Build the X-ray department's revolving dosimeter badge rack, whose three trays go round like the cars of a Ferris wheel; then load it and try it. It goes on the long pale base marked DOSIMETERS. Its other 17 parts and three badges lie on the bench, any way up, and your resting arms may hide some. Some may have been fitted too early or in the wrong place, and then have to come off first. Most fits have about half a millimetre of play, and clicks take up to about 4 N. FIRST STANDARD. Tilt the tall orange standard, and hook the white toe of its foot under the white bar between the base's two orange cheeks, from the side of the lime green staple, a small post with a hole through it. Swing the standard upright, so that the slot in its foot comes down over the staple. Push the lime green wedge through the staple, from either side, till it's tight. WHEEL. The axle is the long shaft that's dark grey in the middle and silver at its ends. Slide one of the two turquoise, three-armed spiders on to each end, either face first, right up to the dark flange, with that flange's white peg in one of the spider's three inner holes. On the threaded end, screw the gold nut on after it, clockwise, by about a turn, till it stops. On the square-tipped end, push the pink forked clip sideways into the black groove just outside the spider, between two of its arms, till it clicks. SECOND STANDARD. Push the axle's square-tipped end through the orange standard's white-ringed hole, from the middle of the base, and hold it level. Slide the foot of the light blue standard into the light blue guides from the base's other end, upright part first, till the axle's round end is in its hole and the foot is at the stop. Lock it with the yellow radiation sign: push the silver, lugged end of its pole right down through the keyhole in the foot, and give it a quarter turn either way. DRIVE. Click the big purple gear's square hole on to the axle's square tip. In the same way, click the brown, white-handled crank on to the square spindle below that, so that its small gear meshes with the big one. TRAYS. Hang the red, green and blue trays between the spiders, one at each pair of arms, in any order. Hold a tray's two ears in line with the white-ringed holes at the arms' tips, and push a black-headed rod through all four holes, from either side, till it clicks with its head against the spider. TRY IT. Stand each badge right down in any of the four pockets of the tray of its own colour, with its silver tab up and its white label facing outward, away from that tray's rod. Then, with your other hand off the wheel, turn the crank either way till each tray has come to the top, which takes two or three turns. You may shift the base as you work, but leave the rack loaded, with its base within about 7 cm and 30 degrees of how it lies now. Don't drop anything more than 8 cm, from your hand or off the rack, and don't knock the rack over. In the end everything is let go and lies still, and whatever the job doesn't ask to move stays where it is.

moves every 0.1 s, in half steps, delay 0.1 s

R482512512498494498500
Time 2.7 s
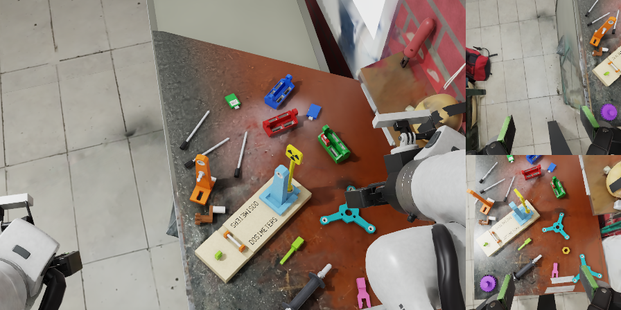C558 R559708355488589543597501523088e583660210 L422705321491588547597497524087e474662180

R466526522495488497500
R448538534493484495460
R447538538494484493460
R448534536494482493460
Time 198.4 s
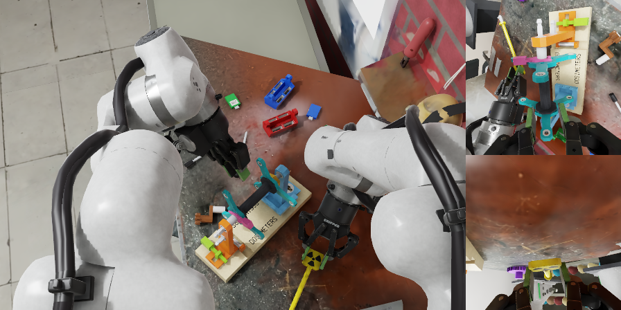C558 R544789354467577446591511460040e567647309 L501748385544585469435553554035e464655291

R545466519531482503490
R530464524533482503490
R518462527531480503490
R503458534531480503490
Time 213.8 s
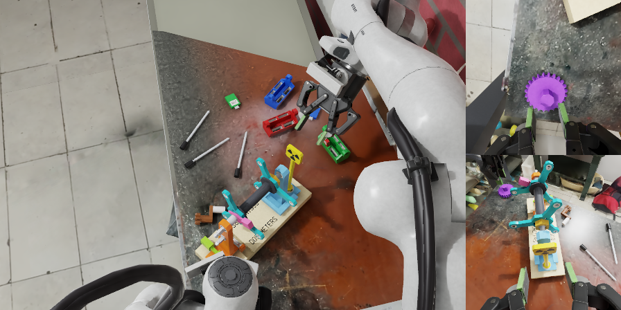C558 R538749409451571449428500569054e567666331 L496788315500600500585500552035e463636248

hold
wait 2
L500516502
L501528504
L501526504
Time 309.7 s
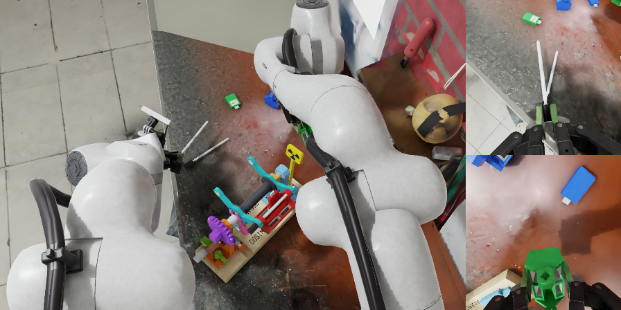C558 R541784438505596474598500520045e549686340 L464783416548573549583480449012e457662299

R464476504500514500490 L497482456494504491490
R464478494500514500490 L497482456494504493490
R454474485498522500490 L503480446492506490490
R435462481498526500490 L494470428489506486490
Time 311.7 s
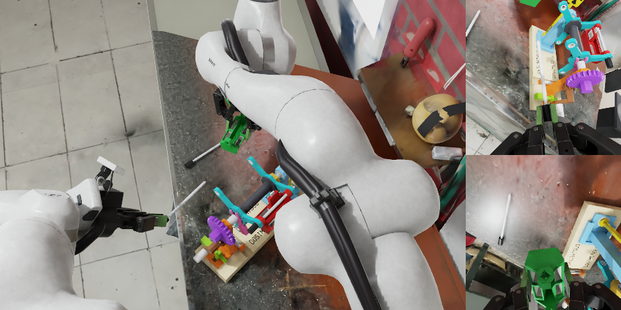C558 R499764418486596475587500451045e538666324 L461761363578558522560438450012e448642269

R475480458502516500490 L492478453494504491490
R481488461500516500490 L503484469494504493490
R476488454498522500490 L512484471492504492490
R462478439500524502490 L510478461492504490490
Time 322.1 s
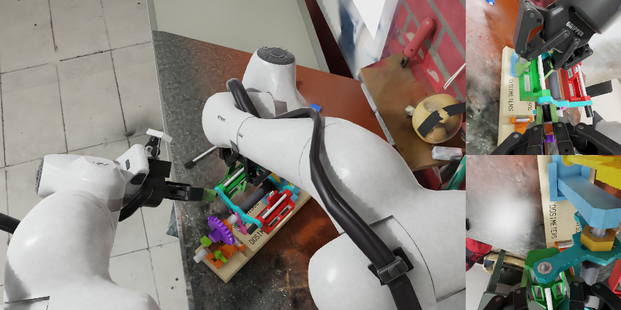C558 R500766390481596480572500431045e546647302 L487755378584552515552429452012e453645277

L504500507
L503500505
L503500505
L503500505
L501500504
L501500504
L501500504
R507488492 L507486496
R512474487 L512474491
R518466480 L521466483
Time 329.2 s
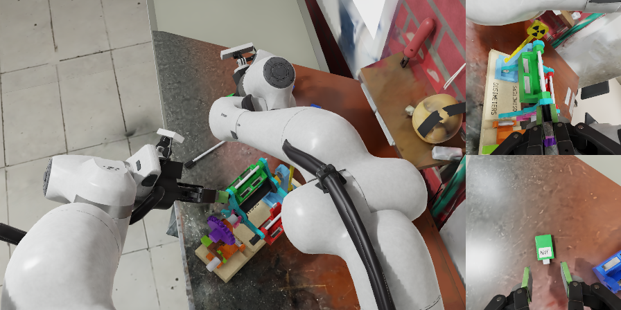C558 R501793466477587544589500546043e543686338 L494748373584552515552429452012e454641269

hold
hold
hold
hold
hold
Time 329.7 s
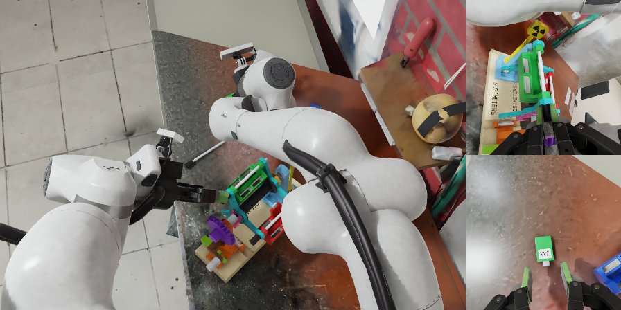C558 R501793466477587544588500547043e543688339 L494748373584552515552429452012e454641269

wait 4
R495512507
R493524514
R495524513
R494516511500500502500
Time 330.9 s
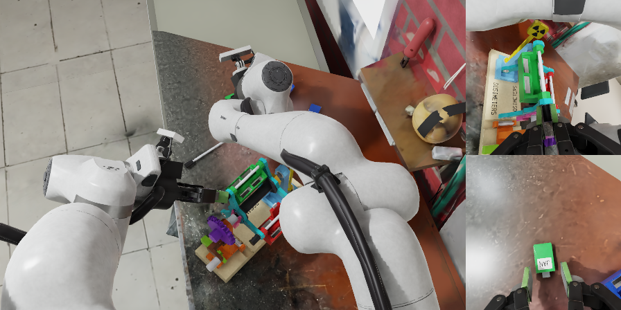C558 R499800470476587544588500547043e543695341 L494748373584552515552429452012e454641269

R497506503
R497510505
R497514507
R497508505
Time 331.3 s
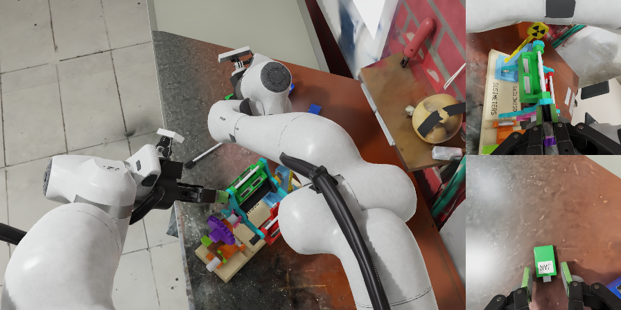C558 R499802471476587544588501547043e543697342 L494748373584552515552429452012e454641269

hold
R500498500498500500460
R500500498498500498460
R500498500500500500460
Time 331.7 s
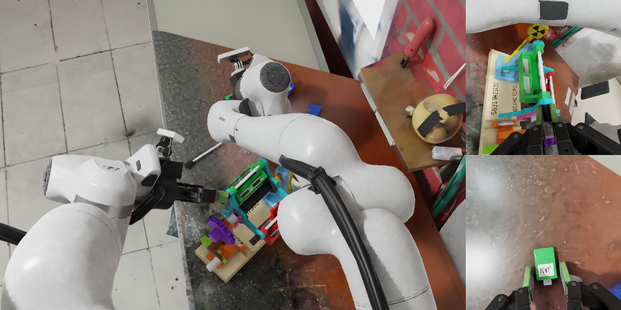C558 R499802471476587543588501547031e542698342 L494748373584552515552429452012e454641269

R500500500500500500470
R500500498500500500473
R500500498500500500473
R500500498500500500473
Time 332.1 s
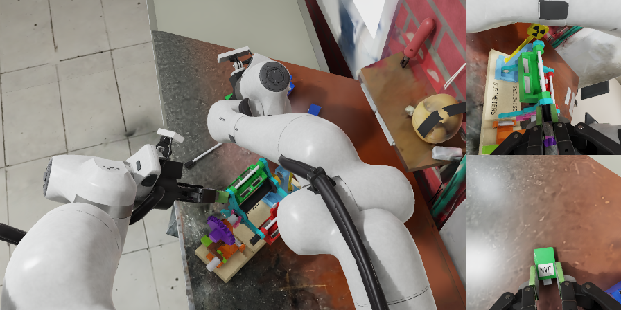C558 R499802471476587544588501547028e542698342 L494748373584552515552429452012e454641269

hold
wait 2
R500478500
R500454500
R506440490493506508490
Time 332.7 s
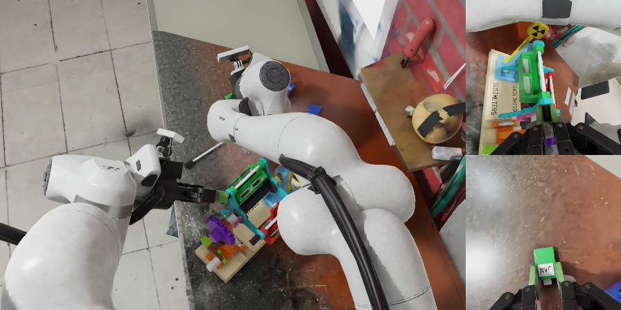C558 R498797471476586544588501547028e543695341 L494748373584552515552429452012e454641269

R512448479487514515490
R517456474484518520490
R516458470482520522490
R514458468481522525490
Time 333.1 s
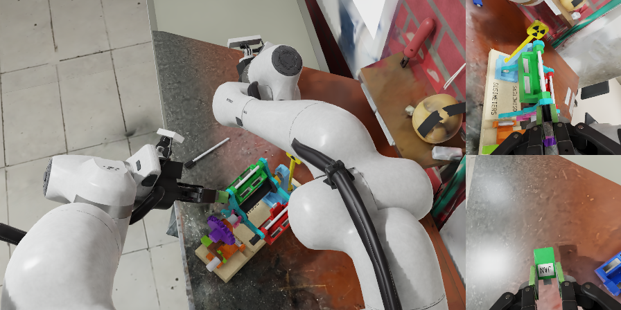C558 R501787466470587538592517534028e547685339 L494748373584552515552429452012e454641269

R514456468481522525490
R516456470481522525490
R514456468483520524490
R514456470483520524490
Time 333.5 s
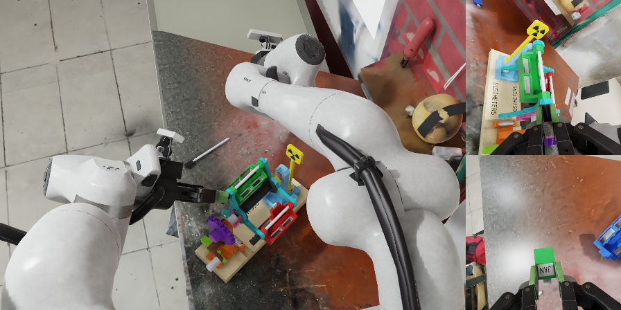C558 R504778461460586533592537515028e553675336 L494748373584552515552429452012e454641269

R514458468483522524490
R514456470481522525490
R516456468483522524490
R516454470483520526490
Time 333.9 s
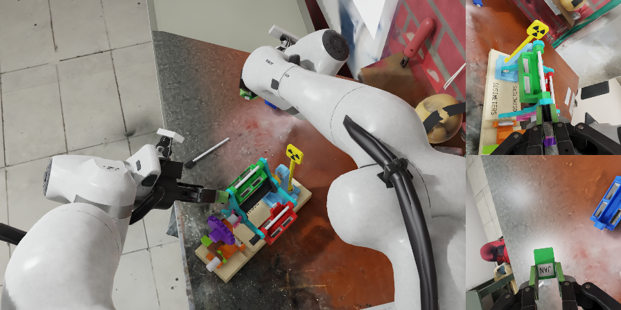C558 R507769455451582529585553494028e559667331 L494748373584552515552429452012e454641269

R514454470483520526490
R512458469481522525490
R513460466483522524490
R510464459483522524490
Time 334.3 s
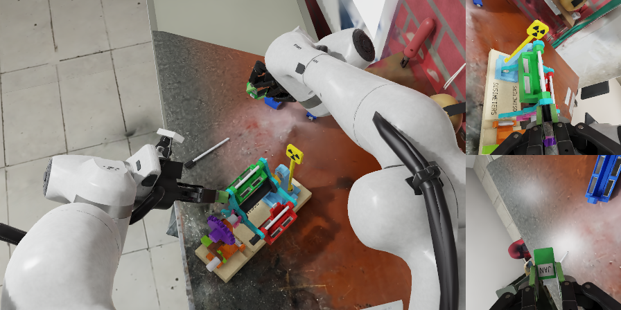C558 R510760448441576528571565473027e564660326 L494748373584552515552429452012e454641269

R511464457483522524490
R511468455483520524490
R509468455483520526490
R510470453483522526490
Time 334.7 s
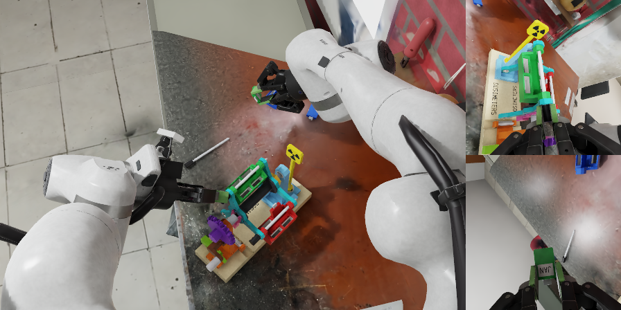C558 R512754439433568528553571454027e567653318 L494748373584552515552429452012e454641269

R511470455483522524490
R506468452483522524490
R506468454483522524490
R511468455483522524490
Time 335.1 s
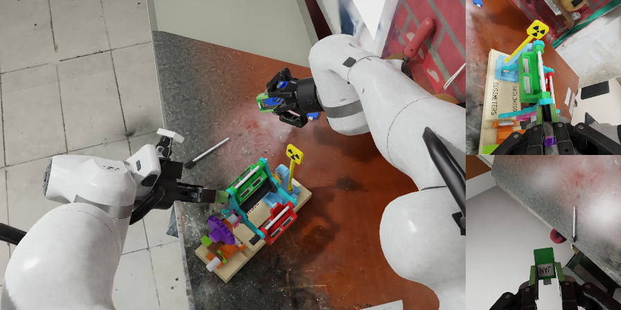C558 R514748430427560532530571437027e568647310 L494748373584552515552429452012e454641269

R511468455483522524490
R509468455483522526490
R508468453485522526490
R508468453485520524490
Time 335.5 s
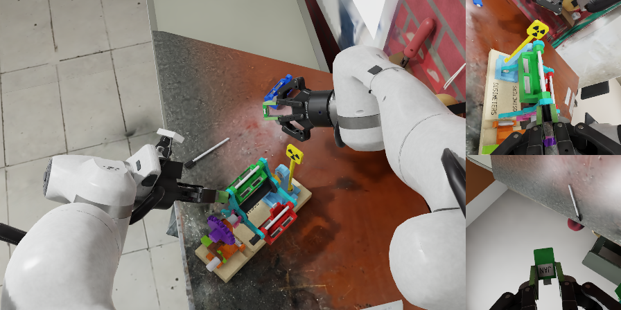C558 R516742421422551537506566425027e568642299 L494748373584552515552429452012e454641269

R509468455483522524490
R509468455483522524490
R511468455483522524490
R506472452483522524490
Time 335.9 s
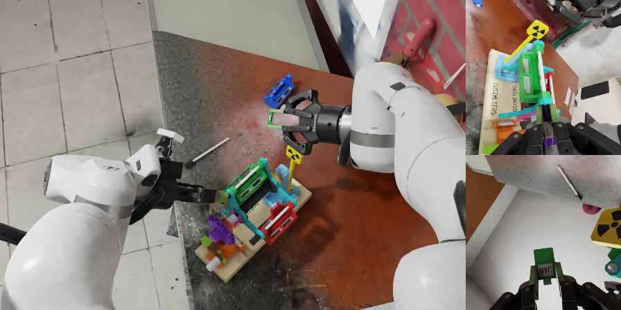C558 R518736412421543544483554417027e566638288 L494748373584552515552429452012e454641269

R500478453483522526490
R493490450485522526490
R489494451485522524490
R485496450483522524490
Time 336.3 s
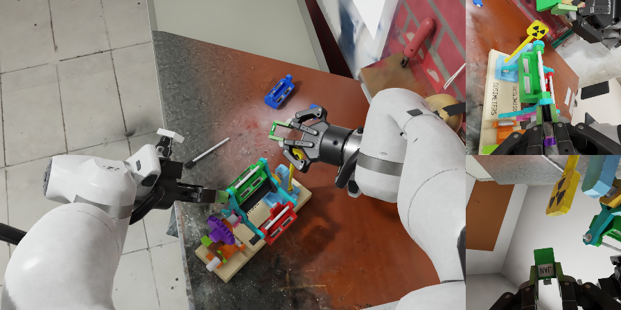C558 R518734402422535552460538416027e564636277 L494748373584552515552429452012e454641269

R483494449483522524490
R485498448485522524490
R487498448485522524490
R485496448483522524490
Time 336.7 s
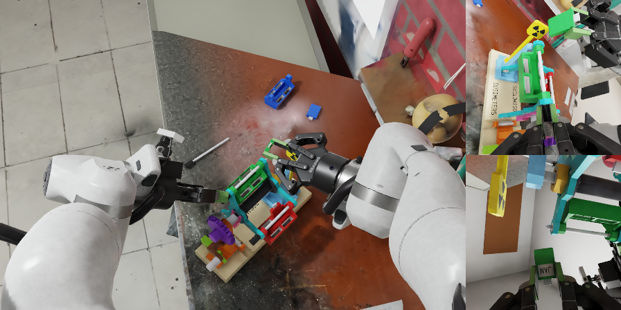C558 R515734391426529561442518421027e561635265 L494748373584552515552429452012e454641269

R483496449483522524490
R488514466493516516490
R492528483504510507490
R498532498507506505490
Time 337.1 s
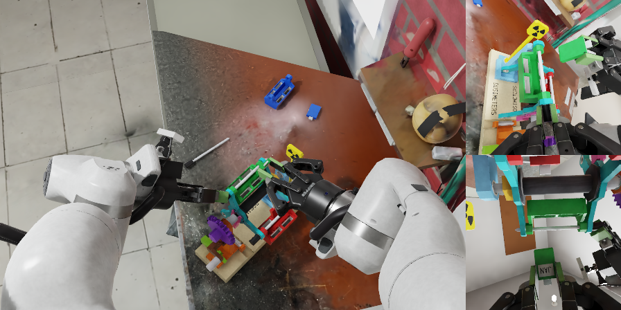C558 R513737383430524568432506427027e560636257 L494748373584552515552429452012e454641269

R496524499507504505490
R498508498
R498508500
R499510504504500501490
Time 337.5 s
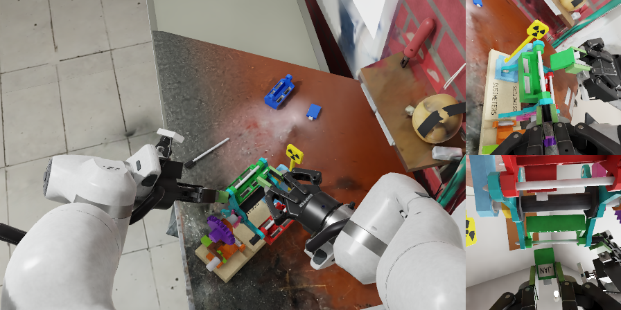C558 R513741382431522570430507429027e560635263 L494748373584552515552429452012e454641269

R497514505
R499514504506502501490
R499510504
R497508503
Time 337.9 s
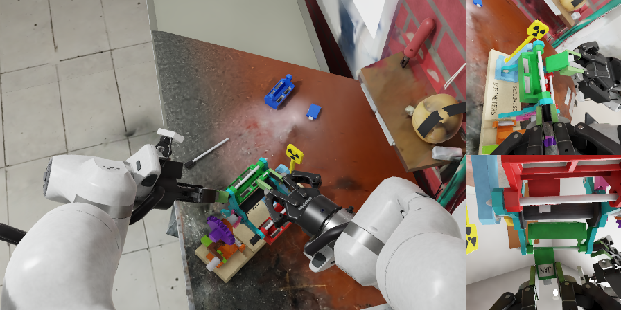C558 R513744382432520570430508430027e561635266 L494748373584552515552429452012e454641269

R497504503
R497498505
R499496504
R499498504
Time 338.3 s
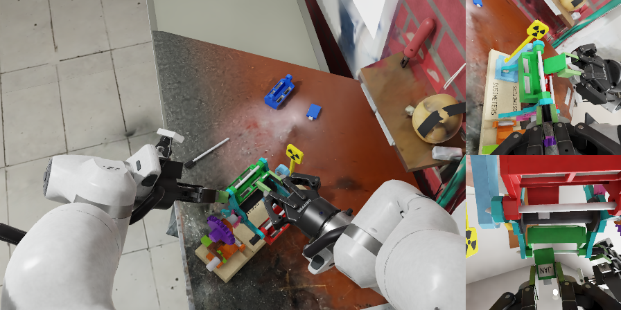C558 R513744382432519571429509430027e561635268 L494748373584552515552429452012e454641269

hold
hold
hold
hold
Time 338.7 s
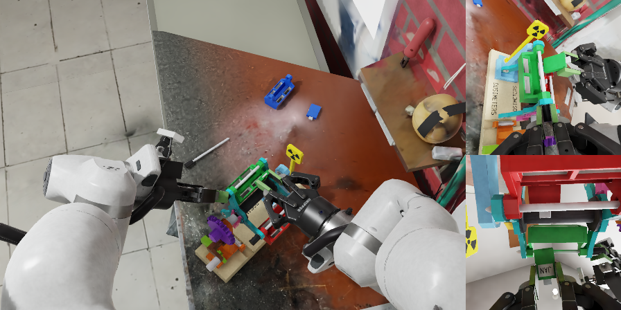C558 R513744382432519571429509430027e561635268 L494748373584552515552429452012e454641269

hold
R498500502497500497490
R497502503492500492490
R495504503492500492490
R494502499495500495490
R498508498
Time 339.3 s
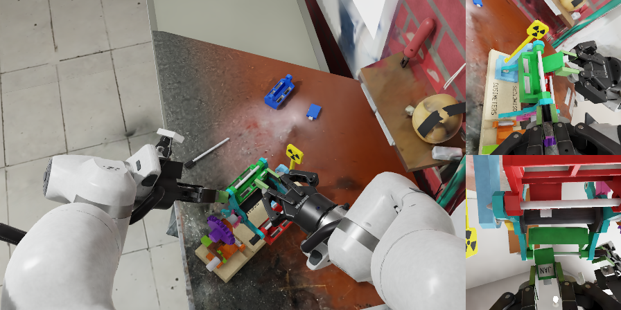C558 R512745383433525570430509429027e560635267 L494748373584552515552429452012e454641269

R500510500
R496508501
R496506501
R498506500498500502490
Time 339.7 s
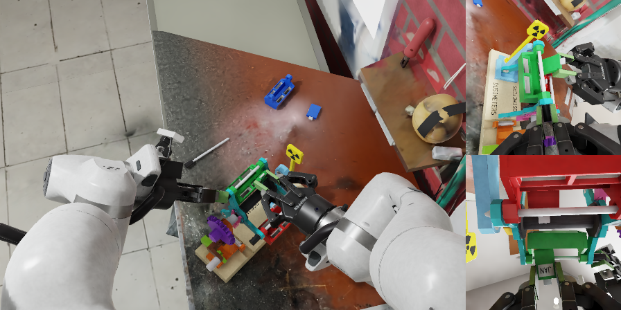C558 R512747383433525570430509430027e560635268 L494748373584552515552429452012e454641269

R498506500495498507490
R501506504490496510490
R503506505488494511490
R503506503491496506490
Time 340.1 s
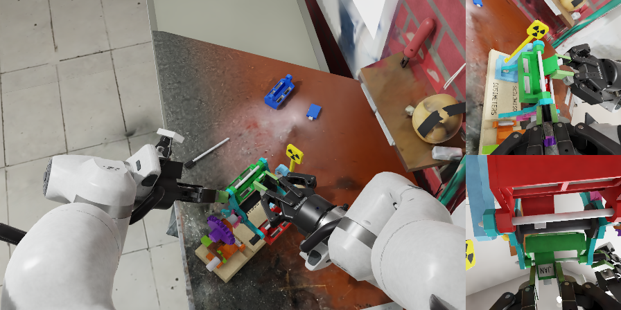C558 R512748383430525567431500428027e561635271 L494748373584552515552429452012e454641269

R500506502495498505490
R500508500
R500510502
R500510502
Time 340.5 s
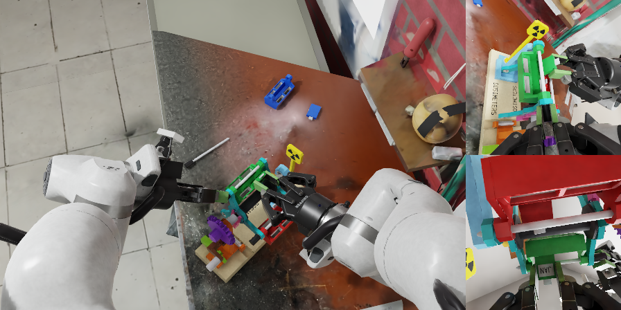C558 R511749384429525566431497428027e562636274 L494748373584552515552429452012e454641269

R498508502
R500506500
hold
hold
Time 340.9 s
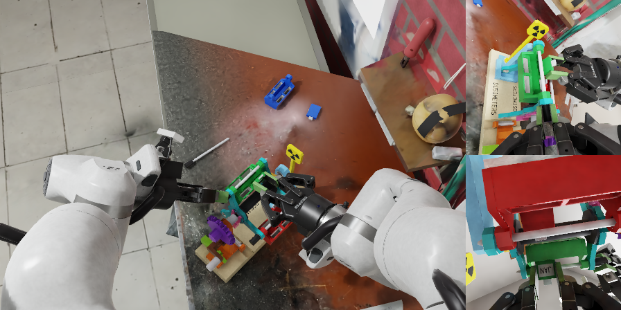C558 R511750384429525566431497427027e562636276 L494748373584552515552429452012e454641269

hold
R502500500
R500500502
R500500500500500500514
R500500500500500500507
R500500500500500500507
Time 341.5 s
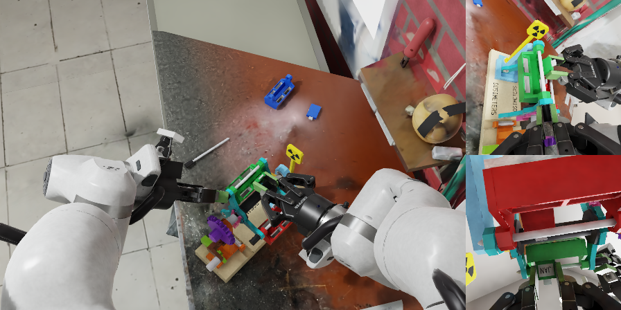C558 R511750384429525566431497427034e562636276 L494748373584552515552429452012e454641269

hold
R515494484
R532488470
R543478464503494497500
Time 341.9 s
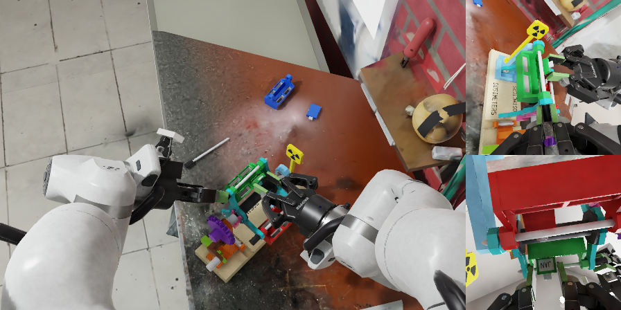C558 R514750382430525566431498428034e562636273 L494748373584552515552429452012e454641269

R540474469507490494500
R524476499512482489500
R508476519515476484500
R499476535517472482500
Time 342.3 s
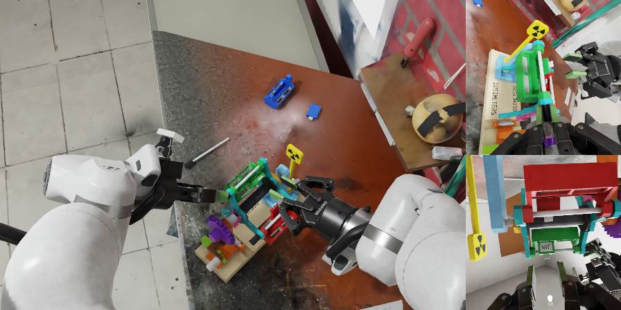C558 R519744380424525560440510420034e562635267 L494748373584552515552429452012e454641269

R501478534516472480500
R504478530519472482500
R504476530519472482500
R504478530519472482500
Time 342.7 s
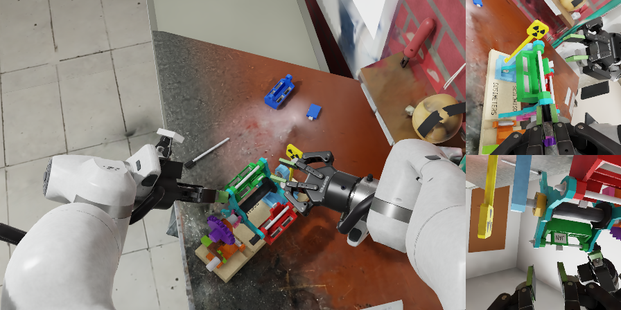C558 R519740386417529548460528413034e564635272 L494748373584552515552429452012e454641269

R502478530518472480500
R502476530516472480500
R502478530517472482500
R505478532519472484527
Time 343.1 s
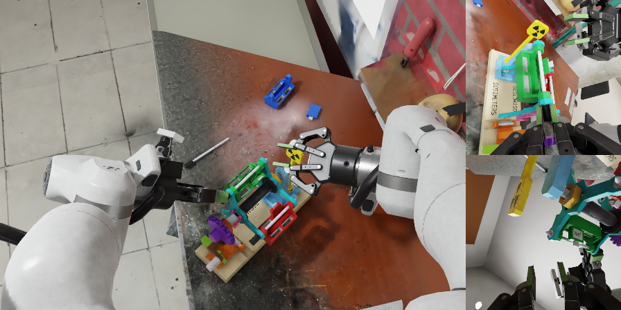C558 R519735392413535535483545412034e566636278 L494748373584552515552429452012e454641269

R505480532521472483527
R504478530521474483524 L507496494505500505490
R502476530519474484514 L515492486510500510490
R504478530519472484505 L525492476516500515490
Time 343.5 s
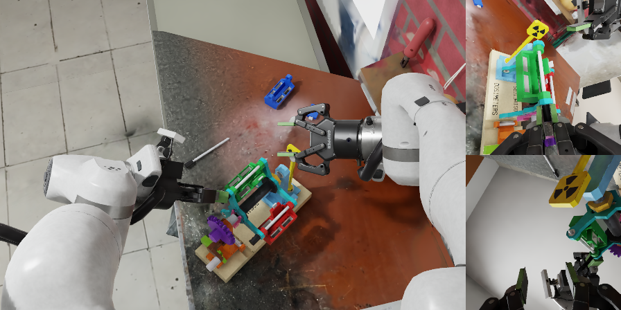C558 R520730398412541524505559419062e568637284 L494747372582554517555433450012e455640266

R505478532521472483500 L531492471518500517490
R505482532521472485500 L532500470518498519490
R504486530521472485500 L532504468518498519490
R503500534519472486500 L532512468518500519490
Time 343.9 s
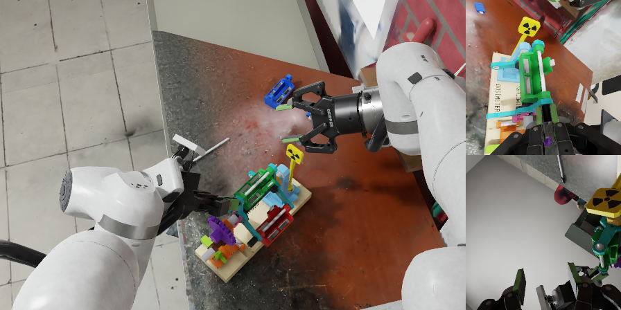C558 R520727404413548513528569433061e570639291 L500747367574562524563448442012e457637255

R504508536519472486500 L529516471518500519490
R501514534519470486500 L527522474518500519490
R504512536520470488500 L525528474519498520490
R504512536520470488500 L518526480514498515490
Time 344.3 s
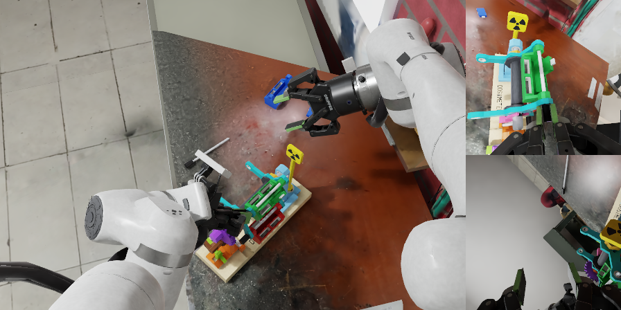C558 R521729411417555503547574452061e572642300 L506750362566568533568465436012e459636248

R504514536520472488500 L512522487511498512490
R504514536519472486500 L503512495505500505490
R504512536521472485500 L500508498
R503512534520472488500 L498504500500500500514
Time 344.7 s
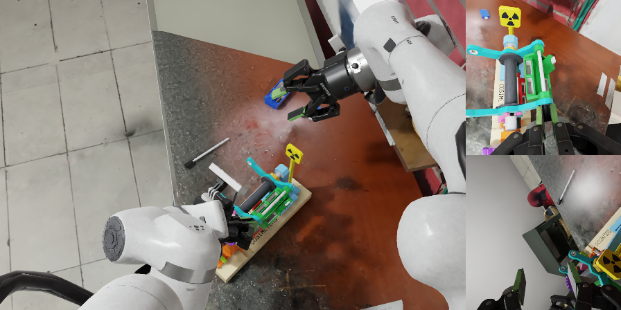C558 R522733418422563496562575476061e573647309 L508752360562569537570472435012e460635247

R502510528514478491500 L498502500500500500514
R503506522510482492500 L498502500500500500514
R503500514507490494500 L498502498500500500506
R502500510505492497500
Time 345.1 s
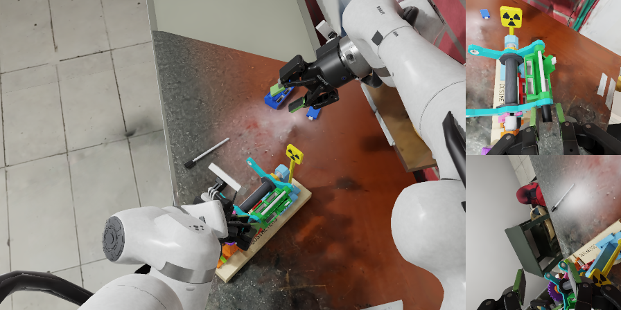C558 R522734423427567491568573491061e573651315 L507752360562569537570472435026e460635247

R502504510507492496500
R503504516509488494500
R501502516508488492500
R501502516507490494500
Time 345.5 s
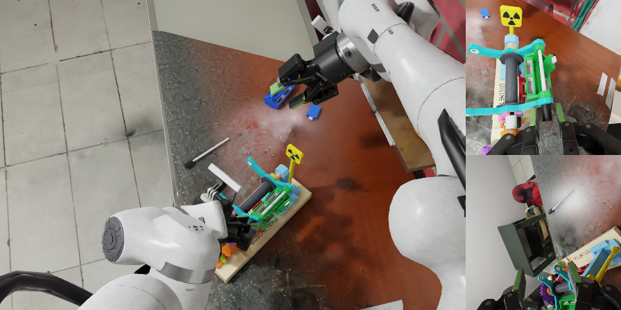C558 R522736425430570490571571500061e573652317 L507753360562569537570472435026e460635247

R502502510503494497500
R501500506
hold
hold
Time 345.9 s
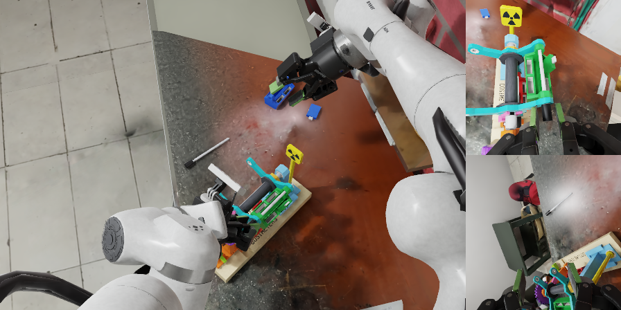C558 R522736426430571489571570503061e573654319 L507753360562569537570472435026e460635247

hold
hold
hold
hold
hold
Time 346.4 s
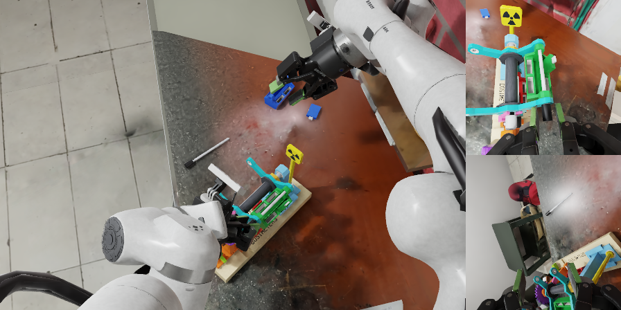C558 R522736427431571489571570503061e573655320 L507753360562569537570472435026e460635245

hold
R503506514509488494500 L486484493
R504512528518474490500 L472468484
R500516539522470487500 L457454481
R500518539522470487500 L454456485
R503514532520474488500 L456476522501502504500
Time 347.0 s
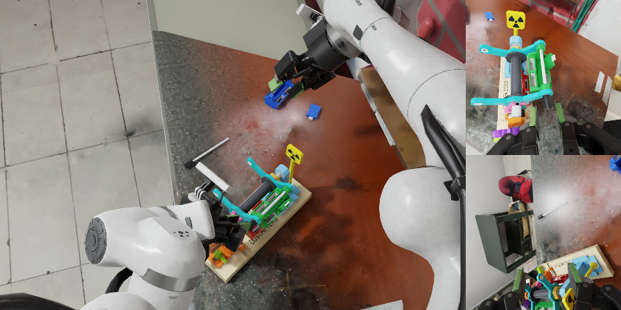C558 R523738432438578487574563525061e572658323 L501746358562569538570472435026e458635240

R502512528516478490500 L462492551503504505500
R503512524513482493500 L474502559503504503500
R503510522511482494500 L472502561503504503500
R501508522512482491500 L468498558503504505500
